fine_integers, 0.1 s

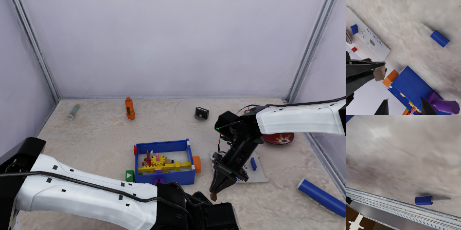R 192 -107 84, -40 51 -76, -33 -85 -40, 9. L 121 -55 114, 65 -26 -71, -40 68 -62, 33. Camera -169 10 665, 77 0 -64, 0 -100 0
19242,-10686,8401,-25407,3107,6725,854,12107,-5523,11430,-8352,23311,-6739,3271

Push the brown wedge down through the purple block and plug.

19185,-10772,8240,-25479,3040,6774,386,11938,-7289,12553,-9524,21908,-8231,3192
